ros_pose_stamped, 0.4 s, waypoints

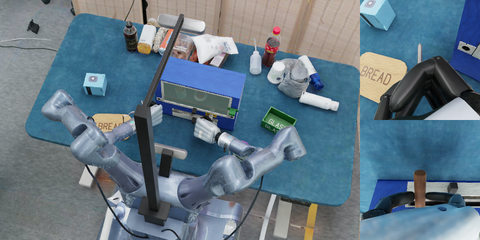R 362 -83 70, 56 0 -83, 0 100 0, 16, tips -1 96 113, -14 113 143, -20 78 90, -37 80 83, -54 81 72. L 350 181 104, 47 49 -74, 53 -82 -20, 16, tips -1 97 117, 18 112 147, 19 79 82, 36 83 73, 54 83 67. Camera -562 -215 1787, 47 13 -87, 26 -96 0
right_pose: {position: {x: 0.3618, y: -0.0832, z: 0.0701}, orientation: {x: -0.002, y: 0.957, z: -0.001, w: 0.290}}
right_gripper: {position: 0.0160}
right_thumb: {thumb_x: -0.0010, thumb_y: 0.0959, thumb_z: 0.1129}
right_index: {index_x: -0.0142, index_y: 0.1133, index_z: 0.1433}
right_middle: {middle_x: -0.0195, middle_y: 0.0778, middle_z: 0.0903}
right_ring: {ring_x: -0.0375, ring_y: 0.0797, ring_z: 0.0826}
right_little: {little_x: -0.0544, little_y: 0.0810, little_z: 0.0720}
left_pose: {position: {x: 0.3503, y: 0.1814, z: 0.1039}, orientation: {x: -0.904, y: -0.229, z: -0.307, w: 0.191}}
left_gripper: {position: 0.0163}
left_thumb: {thumb_x: -0.0013, thumb_y: 0.0968, thumb_z: 0.1171}
left_index: {index_x: 0.0183, index_y: 0.1122, index_z: 0.1470}
left_middle: {middle_x: 0.0188, middle_y: 0.0792, middle_z: 0.0823}
left_ring: {ring_x: 0.0358, ring_y: 0.0832, ring_z: 0.0733}
left_little: {little_x: 0.0543, little_y: 0.0834, little_z: 0.0670}

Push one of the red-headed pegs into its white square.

right_pose: {position: {x: 0.3668, y: -0.0818, z: 0.0595}, orientation: {x: 0.003, y: 0.919, z: 0.005, w: 0.394}}
right_gripper: {position: 0.0000}
right_thumb: {thumb_x: -0.0010, thumb_y: 0.0959, thumb_z: 0.1131}
right_index: {index_x: -0.0141, index_y: 0.1126, index_z: 0.1430}
left_pose: {position: {x: 0.3502, y: 0.1815, z: 0.1042}, orientation: {x: -0.904, y: -0.228, z: -0.306, w: 0.191}}
left_gripper: {position: 0.0000}
left_thumb: {thumb_x: -0.0013, thumb_y: 0.0968, thumb_z: 0.1173}
left_index: {index_x: 0.0183, index_y: 0.1121, index_z: 0.1469}
